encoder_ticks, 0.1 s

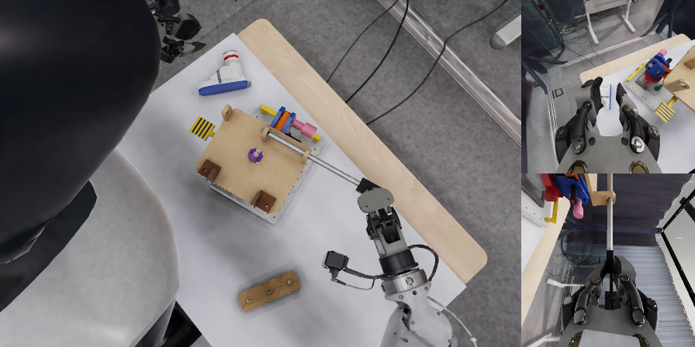R joints -55 -42 27 -63 -119 42 -52, 422 -164 233, 37 93 4, -8 -1 100, 11. L joints 8 -11 42 -118 15 21 25, 374 269 250, 80 -37 -47, -42 -91 0, 22. Camera 142 -192 1115, 17 20 -96, 76 -65 0
1427,1574,2352,1330,692,2525,1452,11,2141,1920,2524,708,2219,2287,2338,22

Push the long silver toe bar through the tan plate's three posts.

1423,1574,2350,1316,683,2523,1467,0,2141,1920,2524,708,2219,2287,2338,23
